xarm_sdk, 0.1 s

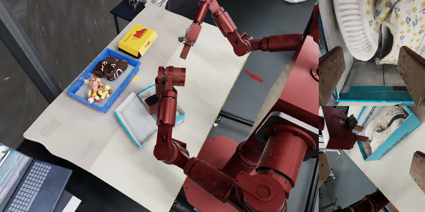R 483 -111 266, -4 75 -66, 37 -60 -71, 74. L 456 121 106, -1 0 -100, -41 -91 1, 48. Camera 159 593 1062, 29 -44 -85, -84 -54 -1
right.set_servo_cartesian([482.5, -110.8, 266.2, -133.2, -14.7, 16.4])
right.set_gripper_position(850)
left.set_servo_cartesian([456.1, 120.7, 105.5, 179.6, 0.3, -24.5])
left.set_gripper_position(555)

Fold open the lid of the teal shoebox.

right.set_servo_cartesian([482.5, -110.8, 266.1, -133.1, -14.7, 16.4])
left.set_servo_cartesian([458.8, 125.9, 98.8, 179.5, 0.6, -24.3])
left.set_gripper_position(554)
